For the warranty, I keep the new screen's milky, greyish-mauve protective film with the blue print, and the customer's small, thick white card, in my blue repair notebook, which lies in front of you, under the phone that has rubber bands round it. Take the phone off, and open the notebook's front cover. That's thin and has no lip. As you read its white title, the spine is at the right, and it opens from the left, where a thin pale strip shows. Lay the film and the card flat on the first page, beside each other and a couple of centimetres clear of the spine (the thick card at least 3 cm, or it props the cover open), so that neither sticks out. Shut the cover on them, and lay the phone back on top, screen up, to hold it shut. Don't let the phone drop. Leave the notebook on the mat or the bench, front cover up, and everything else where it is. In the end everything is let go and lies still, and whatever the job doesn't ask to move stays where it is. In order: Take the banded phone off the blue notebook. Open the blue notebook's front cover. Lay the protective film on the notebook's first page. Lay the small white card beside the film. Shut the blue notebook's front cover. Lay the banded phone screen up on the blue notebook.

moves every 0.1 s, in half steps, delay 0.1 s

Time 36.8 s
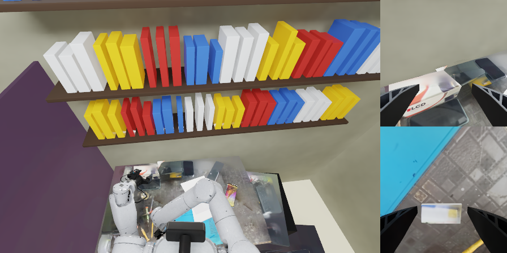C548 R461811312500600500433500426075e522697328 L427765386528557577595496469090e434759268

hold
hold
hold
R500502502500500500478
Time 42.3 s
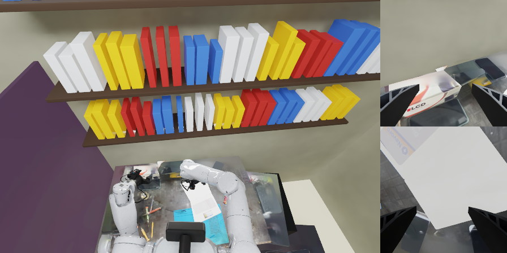C548 R515796384531595506407528525078e546695332 L427765386528557577595496469090e434759268

R476500550506512495500
R488500525502506498500
R491500509
hold
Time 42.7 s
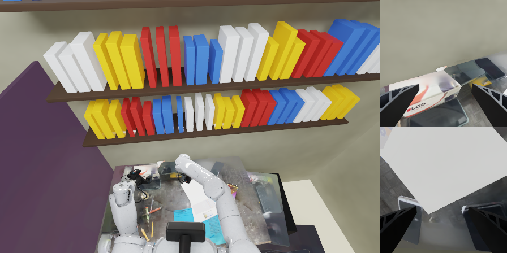C548 R512797393534594507410530533078e533702330 L427765386528557577595496469090e434759268

hold
hold
hold
hold
hold
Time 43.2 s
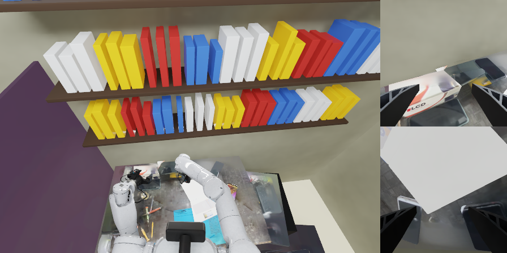C548 R511797393534594507410530533078e532703330 L427765386528557577595496469090e434759268

hold
R502516496
R505530491
R507542491
R505546493
R504538496
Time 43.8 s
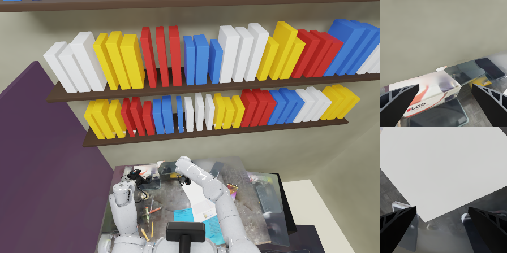C548 R512803392534594507410530533078e532706330 L427765386528557577595496469090e434759268

R502524498
R504508496
R503502492
R507498491498500498500
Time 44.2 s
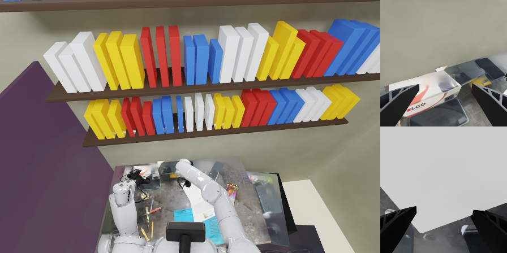C548 R512807390534594507410530533078e531709328 L427765386528557577595496469090e434759268

R509498491
R505496493
R506492495
R506486495
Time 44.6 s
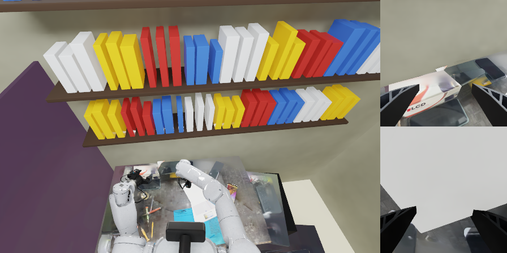C548 R513807389534594506410531532078e533707329 L427765386528557577595496469090e434759268

R505482493
R505472493
R505466493
R507458489
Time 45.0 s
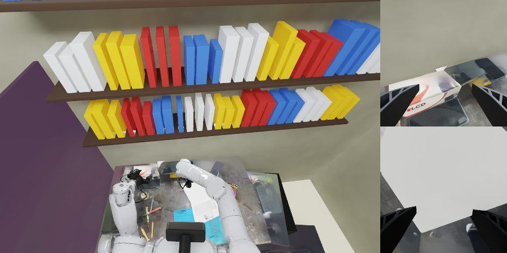C548 R513802387534594506410531532078e536703331 L427765386528557577595496469090e434759268

R509454485
R508448481500500500492e525436508
R506444477500500500492e521430506
R514442475500500498494
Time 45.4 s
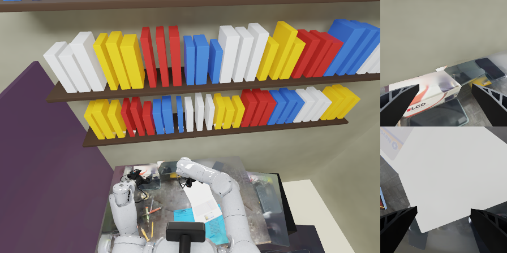C548 R514793384534594506410530532074e542693333 L427765386528557577595496469090e434759268

R517444468
R518454460
R520462456
R517476446495500512485e547442490
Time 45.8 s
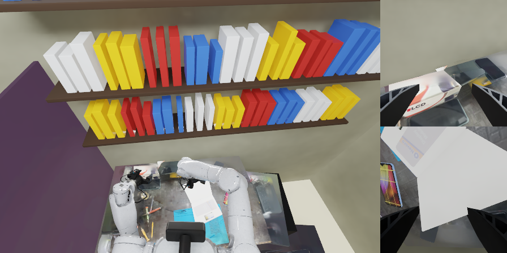C548 R517783377535594506411531533071e549682332 L427765386528557577595496469090e434759268

R513484443492500523485e563448484
R522488438493502529476
R521496426493504537483
R518502434494504541490
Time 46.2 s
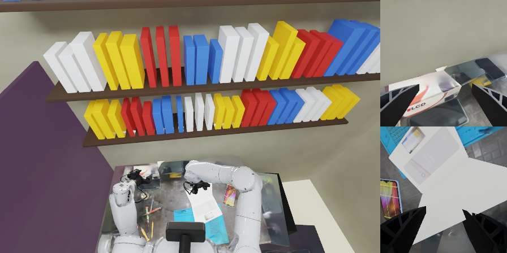C548 R519780364517598501406516532046e564674329 L427765386528557577595496469090e434759268

R513508445494502543500
R517512438495502539514
R521514426497502534515
R517522422497500532529
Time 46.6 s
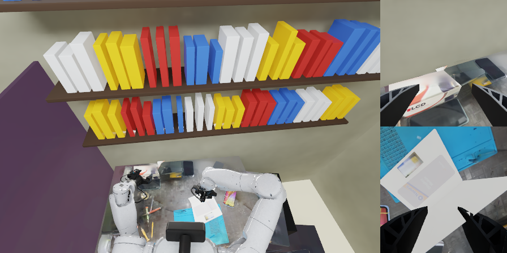C548 R521782352488599498406490532049e585675319 L427765386528557577595496469090e434759268

R515530426497500530522
R514542434494500527523
R517550440490500523512
R516552454492500519509
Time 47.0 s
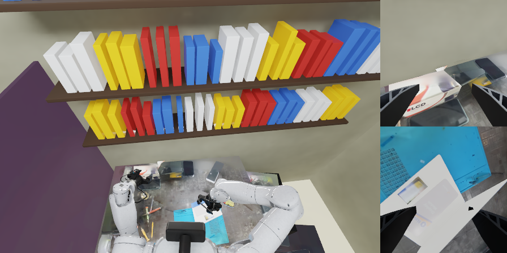C548 R523789338468594495410471532081e599680309 L427765386528557577595496469090e434759268

R515552469493502515500
R512548479497502506500
R511542487
R507528489
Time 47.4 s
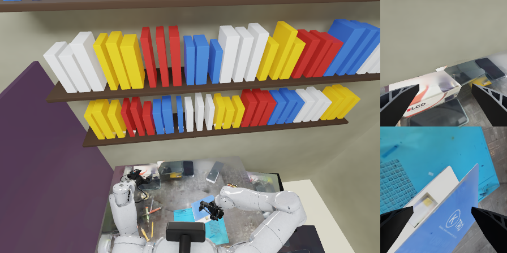C548 R526799331460591491413465533087e602687306 L427765386528557577595496469090e434759268

R505520490
R505510490
R507504487
R509500483
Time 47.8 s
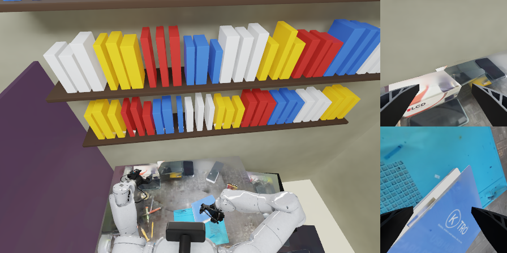C548 R527803329460591491412465533087e603688306 L427765386528557577595496469090e434759268

R510498479
R507498487
hold
R500498504
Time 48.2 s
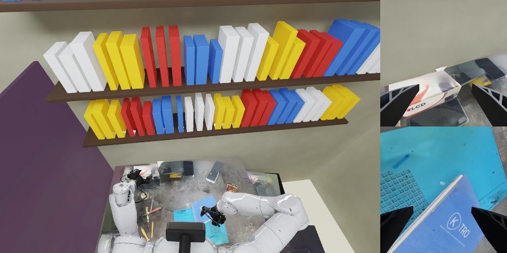C548 R528803325460591491412465533087e604688303 L427765386528557577595496469090e434759268

R500498504
hold
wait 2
R507480507
R513460513
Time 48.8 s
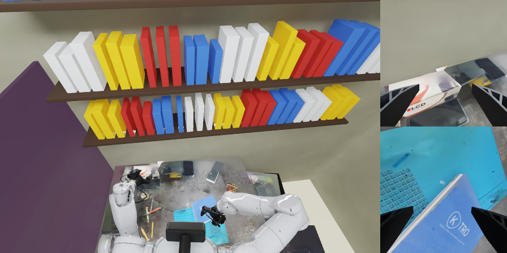C548 R528802326460591491412465533087e605688303 L427765386528557577595496469090e434759268

R546462544501500494500
R579476571503502486500
R599490592506506475500
R603498593505506469500
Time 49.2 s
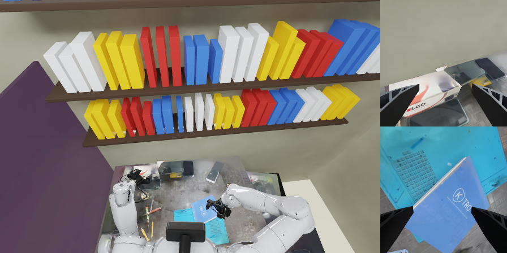C548 R540796336467594493410471533087e606683300 L427765386528557577595496469090e434759268

R601500593507504467500
R603500593507502465500
R594500584505502471500
R583500579506502475500
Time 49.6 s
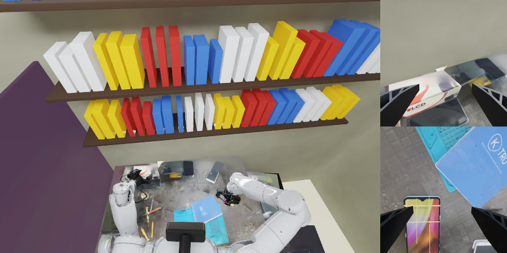C548 R561796354489599498407491535087e602680305 L427765386528557577595496469090e434759268

R563502557503502484500
R542502538501500490500
R520502518
R504502504
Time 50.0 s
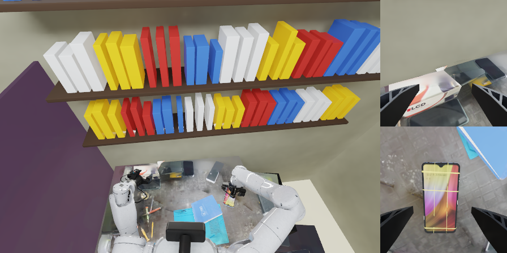C548 R572796365500600500407500536087e599680309 L427765386528557577595496469090e434759268

hold
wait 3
R500518498
R502534500
R504552500
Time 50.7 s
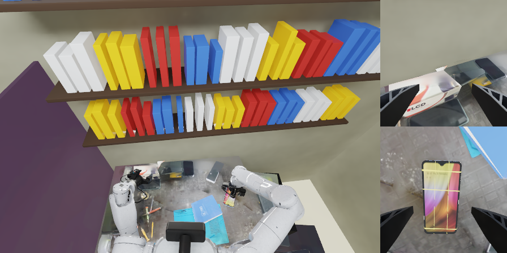C548 R573798365500600500406500535087e598681310 L427765386528557577595496469090e434759268

R504560502
R502550500
R500534502
R500522504
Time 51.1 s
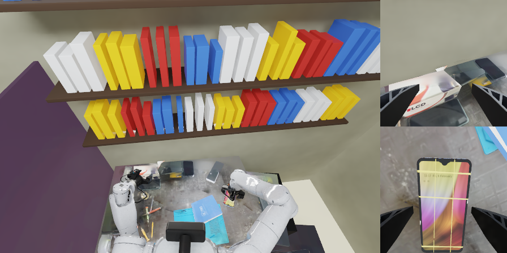C548 R573808365500600500406500535087e596687313 L427765386528557577595496469090e434759268

R500516502
R500508502
R498502502
R498500504
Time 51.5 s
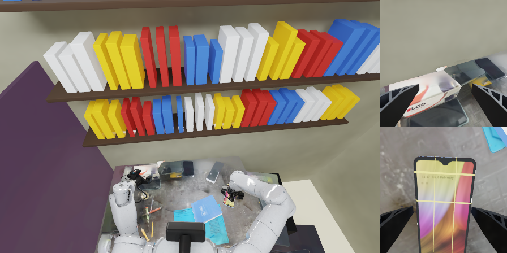C548 R573811364500600500406500535087e595689314 L427765386528557577595496469090e434759268

R498500504
hold
hold
hold
R500500500500502500475
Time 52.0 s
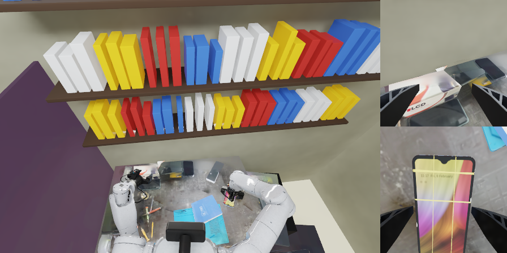C548 R573811365500600500406500535087e595689314 L427765386528557577595496469090e434759268

R500500500500502500475
R500500500500500500484
R500500500500500500487
R500500500500500500487
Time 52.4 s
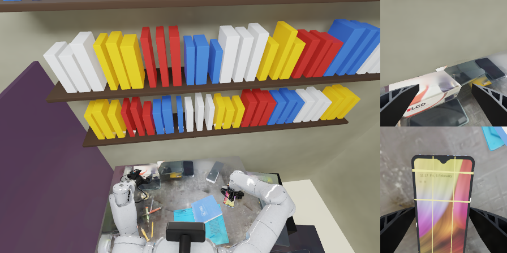C548 R573811365500600500407500536076e595688314 L427765386528557577595496469090e434759268

R500500500500500500487
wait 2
R500484500
R500468500
R485442493500508500490
R472426482498516500490
R435444468498530502490
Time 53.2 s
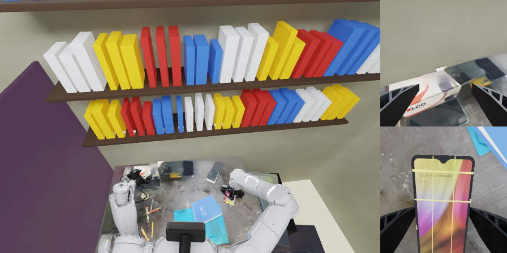C548 R571803363501600499408501540076e596685312 L427765386528557577595496469090e434759268

R408470454500544500490
R390490440496548498490
R388496440496550498490
R390500440496550498490
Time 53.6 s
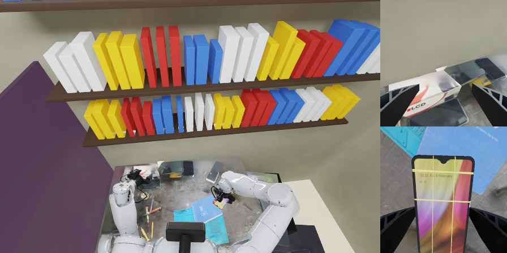C548 R554798355502600498427503568076e595682313 L427765386528557577595496469090e434759268

R392500439496550498490
R403500449496538498490
R413500454498528500490
R439498467500518500490
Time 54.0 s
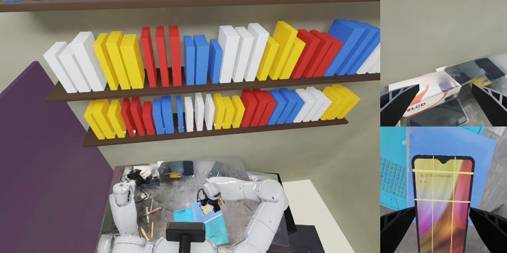C548 R534798344503600495454506589076e589686319 L427765386528557577595496469090e434759268

R456498476498510500490
R479500492
R492500497
hold
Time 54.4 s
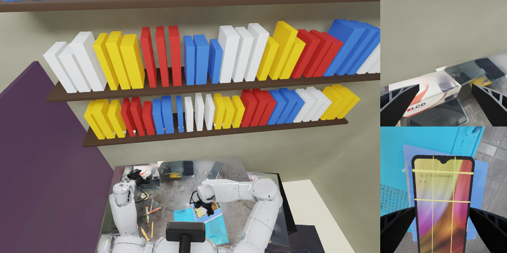C548 R527798340503600494460507592076e585689321 L427765386528557577595496469090e434759268

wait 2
R498518498
R495536494
R497538492
R502532496
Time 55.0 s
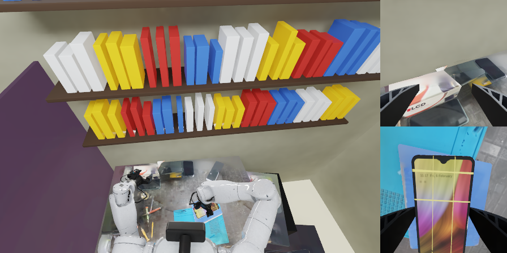C548 R526802339502600494461506592076e585692322 L427765386528557577595496469090e434759268

R502524500
R500518500
R500508502500498500515
R500504502500498500515
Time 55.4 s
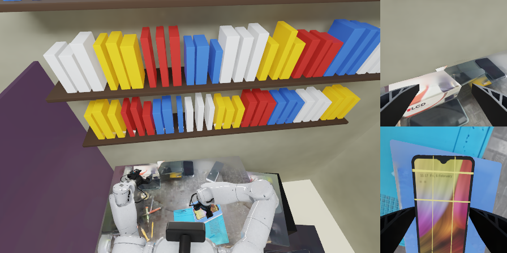C548 R526807339502600494461506592077e583695322 L427765386528557577595496469090e434759268

R500502500500500500512
hold
hold
hold
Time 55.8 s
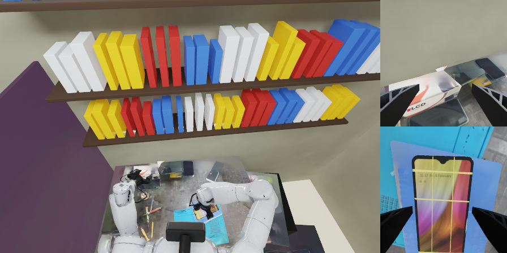C548 R526807339502600494460506592089e583694322 L427765386528557577595496469090e434759268

hold
R502488500
R502474500
R502448502
R500428502
R498422504
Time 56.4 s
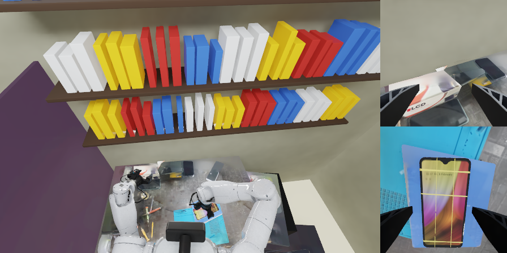C548 R527800338503600494460507591089e585691322 L427765386528557577595496469090e434759268

R498426502
R500446502
R500462502
R500482500e500480498
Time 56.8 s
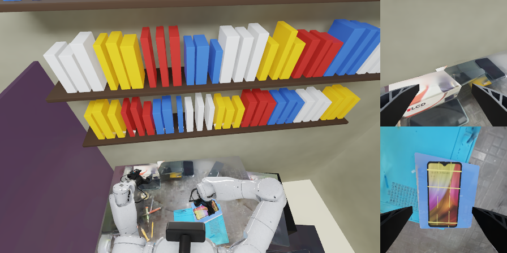C548 R526787339502600494460507591089e587683320 L427765386528557577595496469090e434759268

R500494502e496486500
R502500500
hold
hold
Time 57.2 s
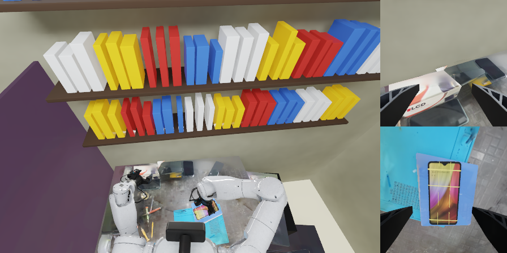C548 R527786339502600494461506592089e587681319 L427765386528557577595496469090e434759268

hold
hold
hold
hold
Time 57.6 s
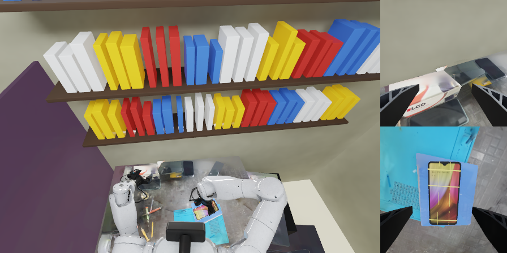C548 R527786339502600494460506592089e587681319 L427765386528557577595496469090e434759268

hold
hold
hold
hold
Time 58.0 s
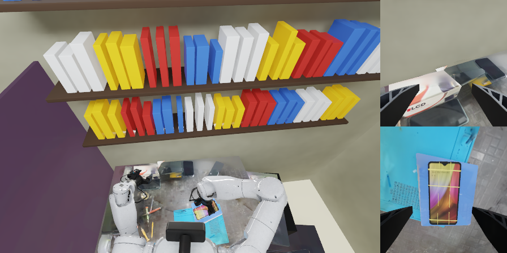C548 R527786339502600494460506592089e587681319 L427765386528557577595496469090e434759268

hold
hold
hold
hold
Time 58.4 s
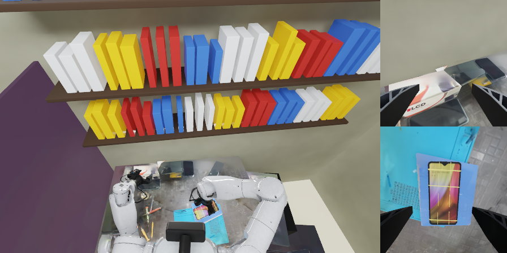C548 R527786339502600494460506592089e587681319 L427765386528557577595496469090e434759268

done
